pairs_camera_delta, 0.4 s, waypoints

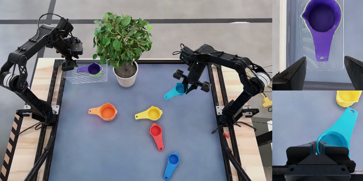R 257 8 1023, -22 76 61, -88 -43 22, 4. L -313 -153 1044, 26 38 89, 7 91 -41, 48. Camera 1027, 1 -42 -91

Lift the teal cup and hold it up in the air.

R: position x=-126 y=+43 z=-29 rotation rx=+2.0 ry=+5.3 rz=+11.3 grip=-4 | L: position x=+0 y=+0 z=+0 grip=+1
